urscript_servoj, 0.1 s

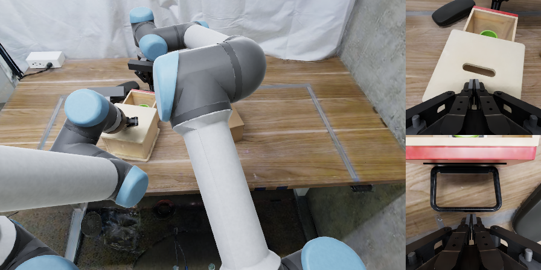R joints -162 -35 53 -108 -90 -148, 743 124 53, 0 0 -100, 26 97 0, 1. L joints -214 -92 147 -176 -71 -29, 464 195 134, 58 0 -81, 0 -100 0, 1. Camera -109 -6 736, 65 -5 -76, -7 -100 1
servoj([-2.8351, -0.6083, 0.9286, -1.8892, -1.5733, -2.5781]) # right
rq_move(251) # right
servoj([-3.7331, -1.6023, 2.5653, -3.0679, -1.2443, -0.5006]) # left
rq_move(251) # left

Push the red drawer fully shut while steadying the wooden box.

servoj([-2.8234, -0.6464, 1.0055, -1.9304, -1.5734, -2.5655]) # right
rq_move(255) # right
rq_move(254) # left
